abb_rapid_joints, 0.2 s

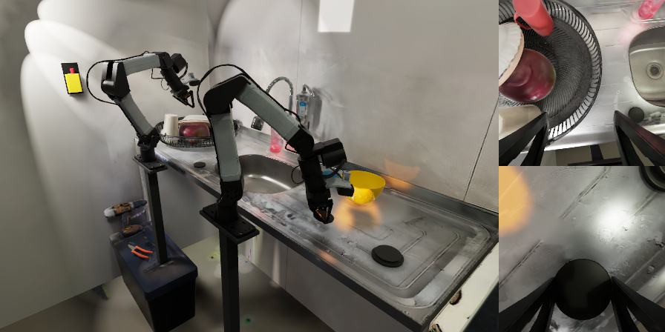R joints -41 83 43 -31 2 3, 215 -507 173, 22 -24 -94, -71 -71 1, 62. L joints 17 61 69 -69 11 19, 243 349 365, 51 -5 -86, -9 -100 0, 72. Camera -460 -996 664, 57 72 -39, 78 -62 0
T_ROB_R: MoveAbsJ [-41.2,82.8,42.6,-30.7,1.9,3.2], vmax, fine, tool0;
T_ROB_R: g_MoveTo 62.0;
T_ROB_L: MoveAbsJ [16.8,61.4,68.7,-68.5,11.3,18.9], vmax, fine, tool0;
T_ROB_L: g_MoveTo 72.3;

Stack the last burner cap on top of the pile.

T_ROB_R: MoveAbsJ [-47.6,86.1,47.9,-22.8,0.7,0.6], vmax, fine, tool0;
T_ROB_R: g_MoveTo 58.6;
T_ROB_L: g_MoveTo 72.5;
